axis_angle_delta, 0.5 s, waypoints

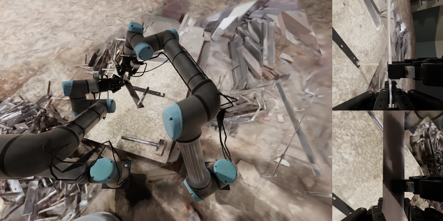R 524 248 388, -21 38 -90, -46 77 43, 42. L 487 238 385, 47 -78 -42, 19 -38 91, 7. Camera -98 -27 1077, 49 2 -87, 1 -100 -2

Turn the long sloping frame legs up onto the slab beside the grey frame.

right position: 4.0 -3.8 -2.7; rotation: -0.50 -0.44 0.75 27.7; gripper: 0.2
left position: 4.3 -4.8 -2.3; rotation: -0.53 -0.43 0.73 28.7; gripper: 0.0
